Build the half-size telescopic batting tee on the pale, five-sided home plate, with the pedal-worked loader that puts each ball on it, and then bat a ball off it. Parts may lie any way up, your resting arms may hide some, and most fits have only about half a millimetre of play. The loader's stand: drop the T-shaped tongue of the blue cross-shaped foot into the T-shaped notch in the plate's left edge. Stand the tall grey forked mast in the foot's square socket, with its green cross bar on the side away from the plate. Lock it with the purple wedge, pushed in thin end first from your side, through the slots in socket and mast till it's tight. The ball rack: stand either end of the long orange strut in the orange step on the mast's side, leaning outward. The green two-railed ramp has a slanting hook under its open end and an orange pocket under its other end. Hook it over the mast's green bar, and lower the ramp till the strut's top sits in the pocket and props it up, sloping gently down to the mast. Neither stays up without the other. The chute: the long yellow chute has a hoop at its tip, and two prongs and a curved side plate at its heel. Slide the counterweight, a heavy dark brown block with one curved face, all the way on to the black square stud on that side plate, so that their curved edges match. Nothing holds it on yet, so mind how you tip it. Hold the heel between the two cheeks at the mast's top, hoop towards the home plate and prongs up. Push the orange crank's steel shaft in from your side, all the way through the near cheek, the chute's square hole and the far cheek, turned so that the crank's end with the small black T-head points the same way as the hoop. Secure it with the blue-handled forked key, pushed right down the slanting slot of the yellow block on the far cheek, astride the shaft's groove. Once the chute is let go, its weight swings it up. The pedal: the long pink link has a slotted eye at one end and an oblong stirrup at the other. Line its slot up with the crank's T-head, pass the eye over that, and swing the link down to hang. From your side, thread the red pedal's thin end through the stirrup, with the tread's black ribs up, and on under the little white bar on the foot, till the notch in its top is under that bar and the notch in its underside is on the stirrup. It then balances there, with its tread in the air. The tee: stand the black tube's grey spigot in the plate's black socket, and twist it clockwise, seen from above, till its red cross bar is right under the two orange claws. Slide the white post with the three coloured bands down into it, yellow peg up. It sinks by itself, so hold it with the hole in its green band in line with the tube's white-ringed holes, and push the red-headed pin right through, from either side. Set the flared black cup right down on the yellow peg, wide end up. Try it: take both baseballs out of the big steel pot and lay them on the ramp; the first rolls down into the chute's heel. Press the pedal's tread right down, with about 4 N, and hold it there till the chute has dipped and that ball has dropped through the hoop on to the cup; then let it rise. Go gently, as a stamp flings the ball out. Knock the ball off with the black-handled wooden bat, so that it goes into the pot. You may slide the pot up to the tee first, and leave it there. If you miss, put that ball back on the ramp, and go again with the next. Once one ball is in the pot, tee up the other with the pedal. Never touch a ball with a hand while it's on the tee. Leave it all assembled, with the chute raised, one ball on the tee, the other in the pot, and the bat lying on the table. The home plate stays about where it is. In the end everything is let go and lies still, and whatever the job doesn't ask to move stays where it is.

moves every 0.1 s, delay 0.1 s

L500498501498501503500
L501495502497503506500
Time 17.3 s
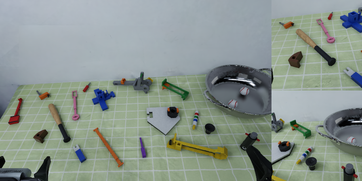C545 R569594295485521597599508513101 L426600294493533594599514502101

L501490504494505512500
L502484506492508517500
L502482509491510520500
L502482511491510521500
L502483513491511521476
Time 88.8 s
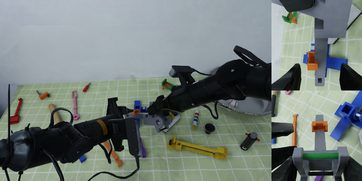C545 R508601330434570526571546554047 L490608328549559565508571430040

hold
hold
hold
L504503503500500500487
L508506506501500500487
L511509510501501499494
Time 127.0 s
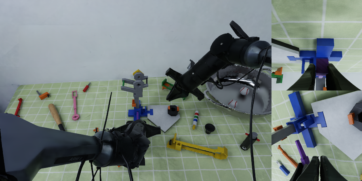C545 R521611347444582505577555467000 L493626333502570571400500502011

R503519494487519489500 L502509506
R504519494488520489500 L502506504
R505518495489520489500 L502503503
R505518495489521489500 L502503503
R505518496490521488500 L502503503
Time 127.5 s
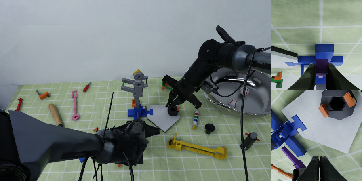C545 R521617344456590501571535438000 L493628334502571571400500504012

R505517496492522488500 L502503503
R505516498493522488500 L502502503
R506515498494522488500 L502500502
R506515499495523488500 L502499502
R506513500497523489500
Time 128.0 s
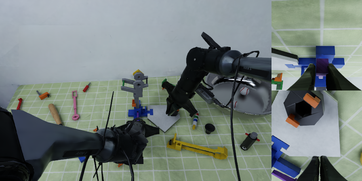C545 R522623341471596499553515417000 L493629335503571570400500504012

R506512501499523489500
R506511501500523489500
R505512501500522489500
R505513501500521490500
R504514502501515493500
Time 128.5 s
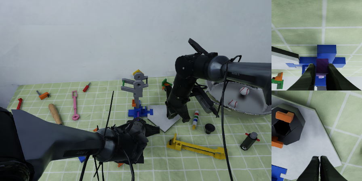C545 R523627340486599502526506404000 L493629335503571570400501504012

R503512504502509496500
R502511504502504498500
R503511503501502498500
R503512501
R503513501
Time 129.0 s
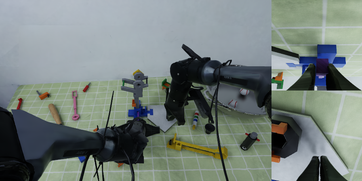C545 R523631341490599504516506401000 L493629335503571570400501504012

R502511501
R503508500
R503505500
R503504500
R503504500
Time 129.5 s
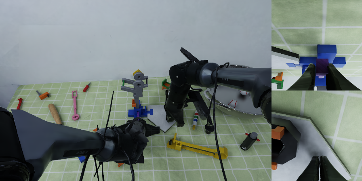C545 R523633341490599504515506401000 L493629335503571570400501504012

R503504500
R503503500
R502502500
hold
hold
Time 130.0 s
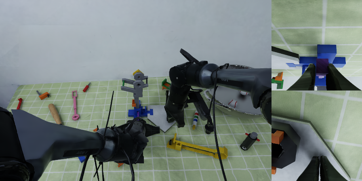C545 R524634341491600505516506401000 L493629335503571570400501504012

hold
R500502500
R499505500
R499508500
R500510500
R500510500
R500511500
R500512500
R500513500
R500514500
R500514500
R500515500
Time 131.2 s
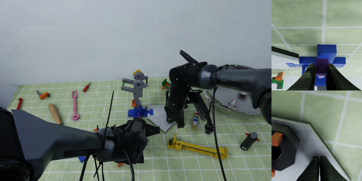C545 R524635341491599505516506401000 L493629335503571570400501504012

R500515500
R500515500
R500516500
R500516500
R500517500
R500517500
R500517500
R500517500
R500517500
R500518499
R500518499
R500518499
R500518499
R500519499
R500519499
R500519499
R500519499
R500519499 L499501500
R500519499 L498502500
R500519499 L498503500
R500519499 L498503499
R500519499 L498503499
R500519499 L498502498
